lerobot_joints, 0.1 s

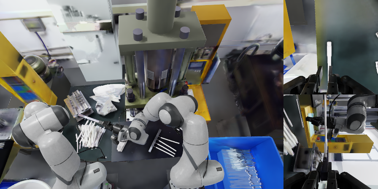R joints 5 42 37 -133 150 113 74, 398 259 191, 42 91 -2, 1 2 100, 16. L joints 24 31 13 -126 5 153 33, 400 625 49, -15 8 -99, -4 -100 -8, 17. Camera -101 -28 1327, 53 -1 -85, -6 -100 -2
{"right_j1.pos": 4.7, "right_j2.pos": 41.8, "right_j3.pos": 37.3, "right_j4.pos": -132.7, "right_j5.pos": 150.5, "right_j6.pos": 113.4, "right_j7.pos": 74.1, "right_grip.pos": 18, "left_j1.pos": 24.4, "left_j2.pos": 31.4, "left_j3.pos": 12.8, "left_j4.pos": -126.2, "left_j5.pos": 4.6, "left_j6.pos": 152.7, "left_j7.pos": 32.6, "left_grip.pos": 19}

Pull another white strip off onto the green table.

{"right_j1.pos": 4.7, "right_j2.pos": 41.8, "right_j3.pos": 37.3, "right_j4.pos": -132.7, "right_j5.pos": 150.5, "right_j6.pos": 113.4, "right_j7.pos": 74.1, "right_grip.pos": 0, "left_j1.pos": 22.6, "left_j2.pos": 16.6, "left_j3.pos": 12.4, "left_j4.pos": -135.0, "left_j5.pos": 7.8, "left_j6.pos": 146.5, "left_j7.pos": 34.4, "left_grip.pos": 20}
